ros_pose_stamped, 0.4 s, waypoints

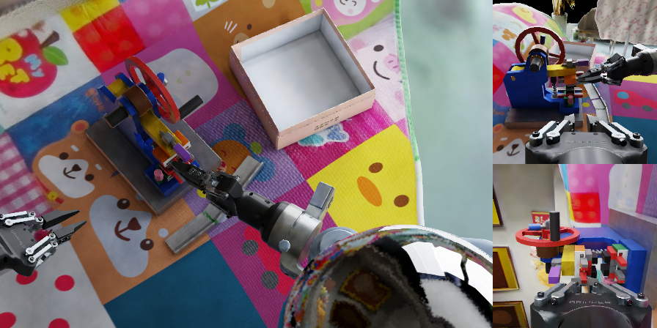R 453 28 121, 83 56 -9, -8 -3 -100, 10. L 415 197 170, 24 -82 -53, -96 -28 0, 19. Camera 33 93 1113, 35 -15 -92, -40 -92 0
right_pose: {position: {x: 0.4530, y: 0.0275, z: 0.1208}, orientation: {x: -0.646, y: 0.353, z: -0.310, w: 0.601}}
right_gripper: {position: 0.0099}
left_pose: {position: {x: 0.4151, y: 0.1971, z: 0.1701}, orientation: {x: 0.698, y: -0.526, z: 0.389, w: 0.292}}
left_gripper: {position: 0.0189}

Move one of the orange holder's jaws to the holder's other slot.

right_pose: {position: {x: 0.4319, y: 0.0193, z: 0.1228}, orientation: {x: -0.647, y: 0.351, z: -0.308, w: 0.603}}
right_gripper: {position: 0.0000}
left_pose: {position: {x: 0.4147, y: 0.1964, z: 0.1699}, orientation: {x: 0.698, y: -0.525, z: 0.389, w: 0.291}}
left_gripper: {position: 0.0191}
